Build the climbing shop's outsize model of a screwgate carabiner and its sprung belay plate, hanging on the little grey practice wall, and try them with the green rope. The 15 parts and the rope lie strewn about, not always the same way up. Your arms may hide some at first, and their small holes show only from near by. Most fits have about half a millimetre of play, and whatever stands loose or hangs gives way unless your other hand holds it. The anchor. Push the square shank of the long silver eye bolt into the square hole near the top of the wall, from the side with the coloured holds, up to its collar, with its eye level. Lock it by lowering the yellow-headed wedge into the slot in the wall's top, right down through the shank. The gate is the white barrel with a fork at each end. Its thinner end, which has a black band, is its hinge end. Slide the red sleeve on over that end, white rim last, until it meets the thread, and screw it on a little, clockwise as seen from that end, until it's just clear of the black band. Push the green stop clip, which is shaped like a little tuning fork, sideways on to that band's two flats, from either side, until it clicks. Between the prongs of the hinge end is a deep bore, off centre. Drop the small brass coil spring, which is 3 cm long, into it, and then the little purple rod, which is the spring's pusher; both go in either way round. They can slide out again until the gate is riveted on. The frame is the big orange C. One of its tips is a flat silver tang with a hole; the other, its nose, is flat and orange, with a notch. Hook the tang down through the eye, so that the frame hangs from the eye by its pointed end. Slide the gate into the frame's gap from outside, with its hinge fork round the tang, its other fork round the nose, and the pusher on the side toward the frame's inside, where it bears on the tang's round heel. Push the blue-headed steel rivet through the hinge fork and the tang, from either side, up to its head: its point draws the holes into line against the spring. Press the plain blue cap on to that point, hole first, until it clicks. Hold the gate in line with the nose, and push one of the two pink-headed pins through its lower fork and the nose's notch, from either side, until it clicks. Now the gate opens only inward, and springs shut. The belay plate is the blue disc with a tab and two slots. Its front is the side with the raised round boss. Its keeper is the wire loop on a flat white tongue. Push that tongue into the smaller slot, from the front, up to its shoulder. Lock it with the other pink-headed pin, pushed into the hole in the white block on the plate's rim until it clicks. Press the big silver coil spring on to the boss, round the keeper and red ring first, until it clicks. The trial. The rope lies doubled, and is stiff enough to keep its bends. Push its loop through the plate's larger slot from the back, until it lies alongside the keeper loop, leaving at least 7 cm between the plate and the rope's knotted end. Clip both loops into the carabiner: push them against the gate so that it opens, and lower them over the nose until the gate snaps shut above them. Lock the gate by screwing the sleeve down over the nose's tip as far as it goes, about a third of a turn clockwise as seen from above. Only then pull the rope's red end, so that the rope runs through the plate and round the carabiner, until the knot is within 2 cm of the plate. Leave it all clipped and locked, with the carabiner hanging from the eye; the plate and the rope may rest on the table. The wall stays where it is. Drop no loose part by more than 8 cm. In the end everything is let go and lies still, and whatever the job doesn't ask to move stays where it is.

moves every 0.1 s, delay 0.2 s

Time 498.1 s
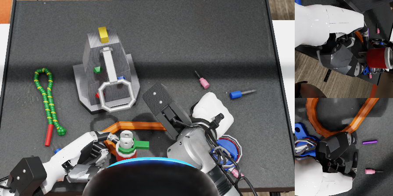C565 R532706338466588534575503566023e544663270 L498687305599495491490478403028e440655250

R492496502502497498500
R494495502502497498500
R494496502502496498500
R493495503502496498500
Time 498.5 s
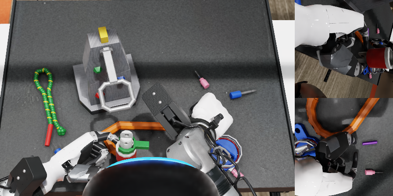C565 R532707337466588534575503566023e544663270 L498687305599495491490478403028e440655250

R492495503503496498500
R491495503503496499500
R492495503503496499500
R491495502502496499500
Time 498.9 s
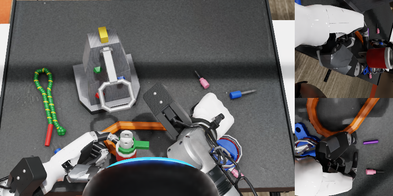C565 R532707337467588534575503566023e544663270 L498687305599495491490478403028e440655250

R492496502502497498500
R492496502502497498500
R493495502502496498500
R493495503502496498500
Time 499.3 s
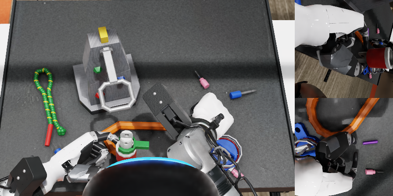C565 R532707337466588534575503566023e544663270 L498687305599495491490478403028e440655250

R492495503502496499500
R491494503503496499500
R490495503503496499500
R490494503503496499500
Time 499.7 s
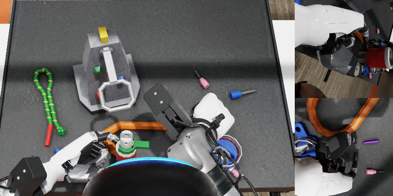C565 R532707337467588534575503566023e545663270 L498687305599495491490478403028e440655250

R491495502503496499500
R492495502502497499500
R491495502502497499500
R492495502502497498500
R492495502502496498500
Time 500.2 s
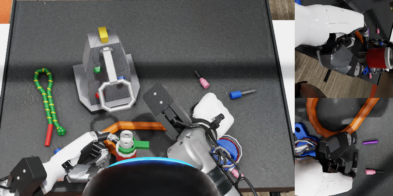C565 R532707337466588534575503566023e544663270 L498687305599495491490478403028e440655250

R492495503503496498500
R491495503503496498500
R491495503503496498500
R491495503502496498500
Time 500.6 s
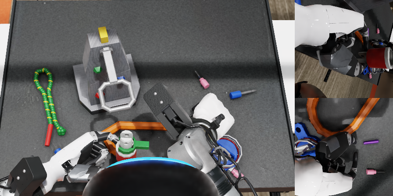C565 R532707337467588534575503566023e544663270 L498687305599495491490478403028e440655250

R492495502502496498500
R492496502502496499500
R491495502502496499500
R491495503503496499500
R492495502502496498500
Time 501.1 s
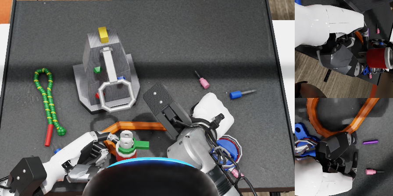C565 R532707337466588534575503566023e544663270 L498687305599495491490478403028e440655250

R492495502503496498500
R491499504502496498500
R489501506503496499500
R489504506502497499500
R488503506502497499500
R488504506502496499500
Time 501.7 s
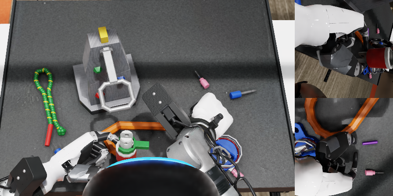C565 R532708338467588535575502566023e543663270 L498687305599495491490478403028e440655250

R487503507502496499500
R487501507503496500500
R487499504502496500500
R488499502501495500500
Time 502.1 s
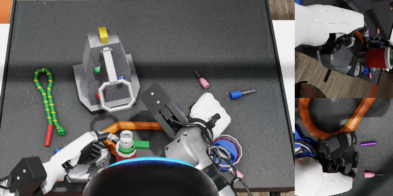C565 R531710340467588536576502565023e542663270 L498687305599495491490478403028e440655250

R489499500501496499500
R489499500501496499500
R489499500501496499500
R490499500500496499500
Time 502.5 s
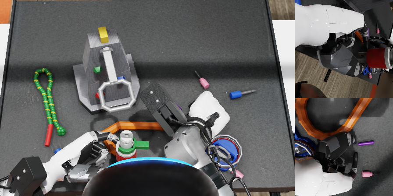C565 R531710340467587536576501565023e541662271 L498687305599495491490478403028e440655250

R490499500500496499500
R489499499500496500500
R489499499501495500500
R490499499501495500500
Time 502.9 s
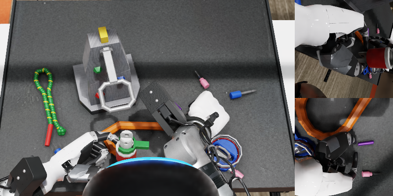C565 R531710340467587536576501565023e541662271 L498687305599495491490478403028e440655250

R489499499501495500500
R489499499500496499500
R489499499500496499500
R490499499500496499500
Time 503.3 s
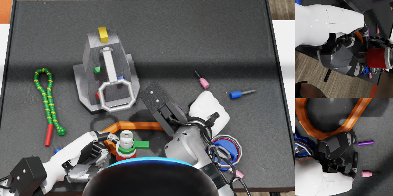C565 R531710340467587536575501566023e541662271 L498687305599495491490478403028e440655250

R490499499501496499500
R489499499501496499500
R489499499501496499500
R490499499500496499500
R490499499500496499500
R490499499500496499500
R489499499500496499500
R490499499500496499500
R490499499500496500500
R489499499501496500500
R489499499501496500500
R490499499501496499500
R492497499499490498500
R494496499497484496500
R492496499497480495500
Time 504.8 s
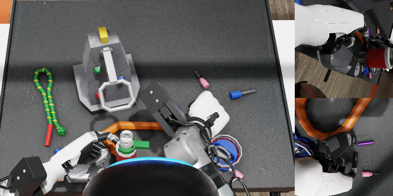C565 R531710340467587536575502566023e543662271 L498687305599495491490478403028e440655250

R488495499497479495500
R484495501498478496500
R483495501498477496500
R483497501500483497500
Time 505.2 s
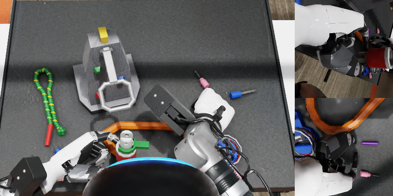C565 R533710340466591524561502579023e549661273 L498687305599495491490478403028e440655250

R485497500501490499500
R487497500501495500500
R490497500501496499500
R491498500501496499500
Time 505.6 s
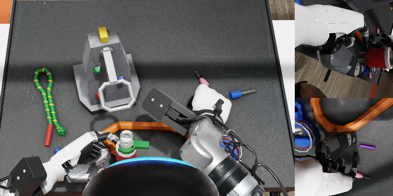C565 R531709340465592519552502585023e552659274 L498687305599495491490478403028e440655250

R491497501501496499500
R491497501502496499500
R491497501502496499500
R491497501502496499500
R491497501501496499500
R491497501501496500500
R494497501501497500500
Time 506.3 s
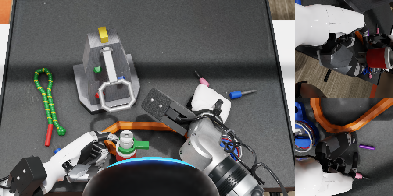C565 R530710340465592519551502586023e552659274 L498687305599495491490478403028e440655250

R495497502
R496498501
R496498501
R496498501
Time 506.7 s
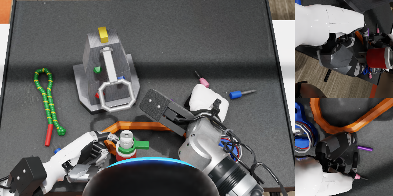C565 R529709340464592518550502587023e552659274 L498687305599495491490478403028e440655250

R497498501
R497498501
R497498501
R497498501
R497498501
R497498501
R498498501
R499498501
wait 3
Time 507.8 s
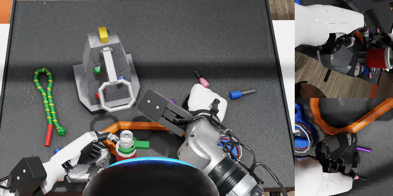C565 R528709340464592518549502587023e552659274 L498687305599495491490478403028e440655250

hold
R499501503
R497503505501500499500
R497506506
R497506505500501498500
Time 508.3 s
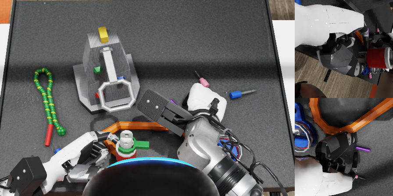C565 R528709341464592519548501588023e551659275 L498687305599495491490478403028e440655250

R499503503
R501502501
R502501500
R502501500
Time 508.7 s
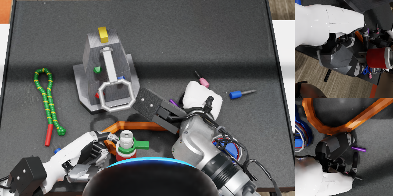C565 R527710342466592519548500587023e549659276 L498687305599495491490478403028e440655250

R502501500
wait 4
R501502499500501501500
R501503497
R500502497
R499503497
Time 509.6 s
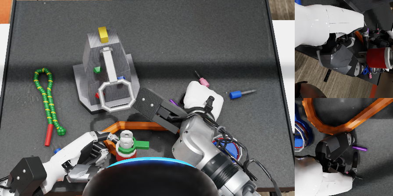C565 R528710342466592520550499587023e549659276 L498687305599495491490478403028e440655250

R499503497
R499502497
R499503497
R499503497
R499503497
R499503497
R499503497
R499506497
R499508497
R499510497
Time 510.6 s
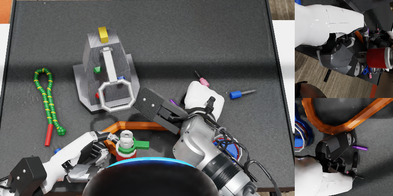C565 R528710342466592521550499587023e550659275 L498687305599495491490478403028e440655250

R499509495498499501488
R500500500500500500500
R500500500500500500508
R502500500500501499514
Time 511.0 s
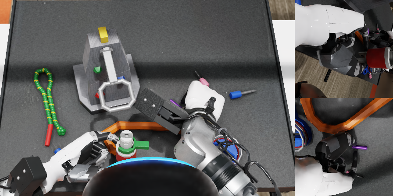C565 R527710343465591521549498587010e550659275 L498687305599495491490478403028e440655250

R500500501501500500507
hold
R499490501500500500482
R499480500500500500482
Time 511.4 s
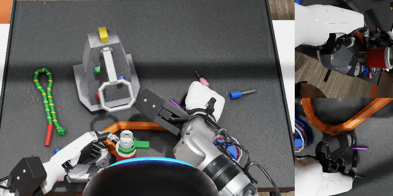C565 R528710342466591522550498587015e550659275 L498687305599495491490478403028e440655250

R499472500
R497469501
R498478501
R498489501
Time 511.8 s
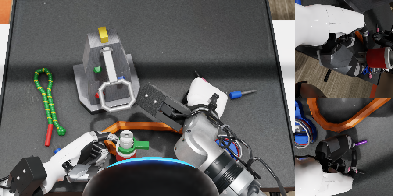C565 R528703342466592521550499586000e551658276 L498687305599495491490478403028e440655250

R498496501
R500496502
R499497502
R499496502
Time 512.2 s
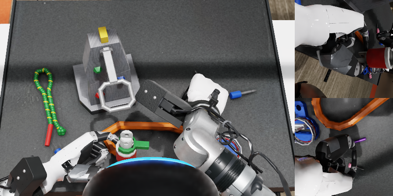C565 R528701342466592521550499587000e552657278 L498687305599495491490478403028e440655250

R499496502
R499496502
R499497502
R499497502
R500497502
R499497502
R499498502
R499498502
R499498501
R499498501
R499498501
R499498501
R499498501
R499498501
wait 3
R502503500500493502514
R505507499500487503510
R505511498500483505516
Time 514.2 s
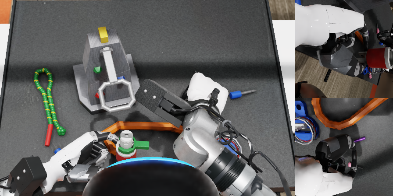C565 R528701343466592521549498587001e554657277 L498687305599495491490478403028e440655250

R501512496499482506512
R500508497499489505508
R500508498499493504507
R498509498499496504506
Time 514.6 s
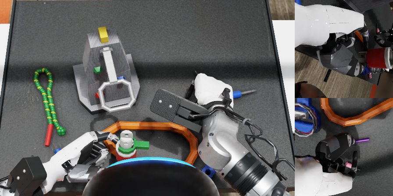C565 R530703342460590515530498595015e560656274 L498687305599495491490478403028e440655250

R501510498499497503500
R501510499
R501510499
R501511499
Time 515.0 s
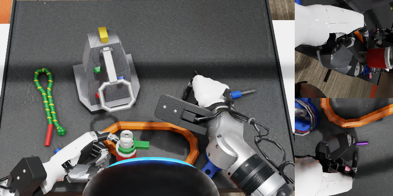C565 R529706342457589513525498597017e561656274 L498687305599495491490478403028e440655250

R500508499
R500506498
R501504498
R501503498
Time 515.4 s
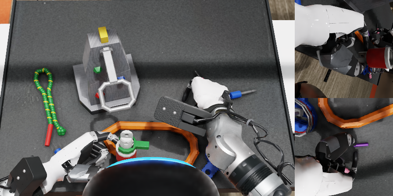C565 R529708342457589513525499597017e561656274 L498687305599495491490478403028e440655250

R501503498
R501503498
R501503498
R501503498
R501502499
hold
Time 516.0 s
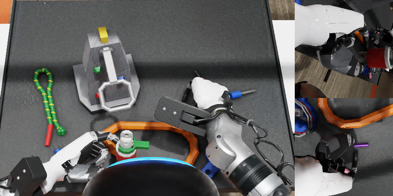C565 R529708342456589512526499597017e561657274 L498687305599495491490478403028e440655250

hold
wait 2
R499502500
R498503500
R497504500
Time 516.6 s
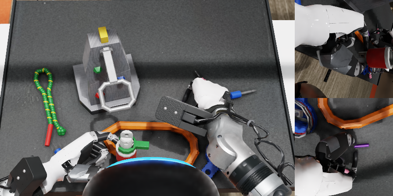C565 R529708342456589512526500596017e561657274 L498687305599495491490478403028e440655250

R498504500
R499503500
R499503501
R499502500
